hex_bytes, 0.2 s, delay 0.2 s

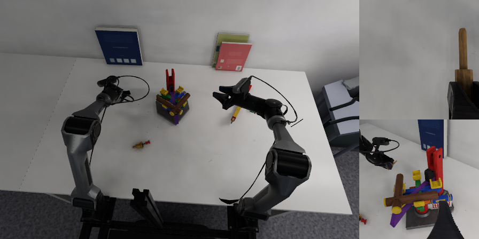R 176 692 544, -76 29 58, 63 13 77, 42. L -302 882 636, -21 87 44, 90 0 43, 15. Camera 948, 2 86 51, 100 -2 0

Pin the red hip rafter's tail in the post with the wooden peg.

7E78148007F17DF81F94D80B7FD7F37ED81F817FFF
